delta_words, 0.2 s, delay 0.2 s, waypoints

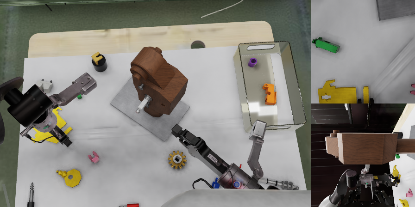R 53 756 188, -74 2 67, 1 100 -2, 20. L -273 946 226, 1 100 -1, 72 -1 -69, 18. Camera 964, 0 95 32, 100 0 0

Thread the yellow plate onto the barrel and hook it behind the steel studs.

R right 0 tipaway 0 open 1 L down 4 near 2 tipaway 0 close 1
